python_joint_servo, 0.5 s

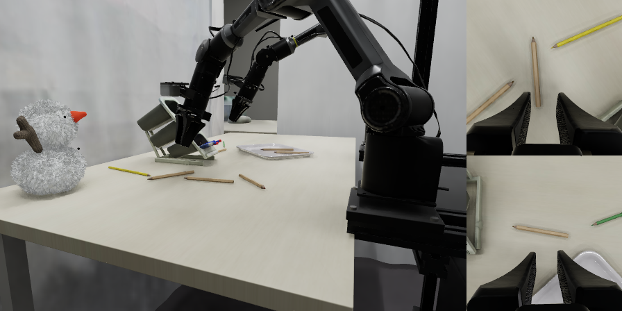R joints 12 110 -80 -4 36 7, 463 -186 130, 48 8 -88, 14 -99 -1, 23. L joints -26 130 -102 22 63 -90, 452 157 89, 23 27 -93, 82 -57 4, 30. Camera 43 771 181, 40 -90 -18, -91 -40 0
right.servo_j([0.213, 1.927, -1.391, -0.075, 0.623, 0.130])
right.gripper.move(0.023)
left.servo_j([-0.450, 2.277, -1.772, 0.376, 1.102, -1.565])
left.gripper.move(0.030)

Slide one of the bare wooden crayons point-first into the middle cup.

right.servo_j([0.147, 1.866, -1.320, -0.031, 0.549, 0.044])
right.gripper.move(0.024)
left.servo_j([-0.474, 2.337, -1.791, 0.408, 1.143, -1.673])
